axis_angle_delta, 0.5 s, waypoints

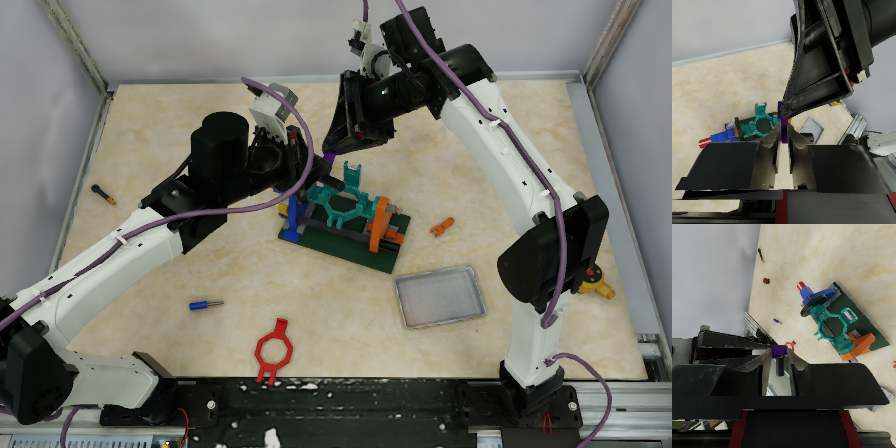R 345 -3 292, 18 75 -64, 33 -66 -68, 24. L 319 16 278, 63 -72 -29, -62 -70 36, 10. Camera -167 -35 953, 49 4 -87, 1 -100 -4

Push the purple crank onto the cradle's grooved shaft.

right position: 0.0 0.0 0.1; rotation: 0.32 -0.82 -0.47 1.1; gripper: 0.0
left position: 0.0 0.0 0.0; rotation: -0.69 -0.41 -0.59 0.4; gripper: 2.9
